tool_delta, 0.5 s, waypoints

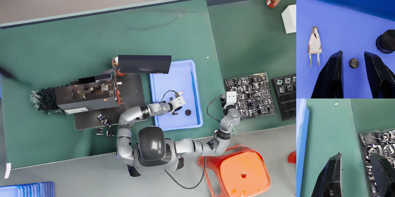R 402 1864 374, -5 65 76, 100 0 6, 35. L 172 1974 346, 61 74 28, 41 1 -91, 26. Camera 2013, 0 98 19, 100 0 0

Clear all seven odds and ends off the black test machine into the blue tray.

R500500500500500500501 L497509384508520515509
